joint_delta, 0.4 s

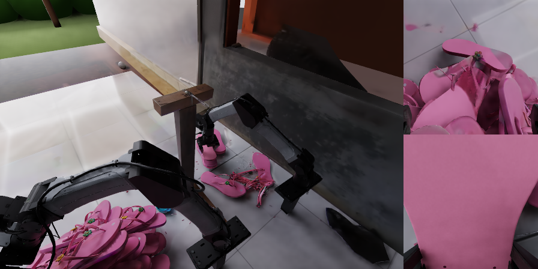R joints 16 154 114 -47 2 34, 478 -77 85, 6 -2 -100, -31 -95 0, 69. L joints 66 115 97 -35 0 0, 218 692 345, 24 55 -80, 91 -41 0, 98. Camera -203 414 906, 64 -42 -64, -55 -83 0

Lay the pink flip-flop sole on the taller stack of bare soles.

R494538518504489509481
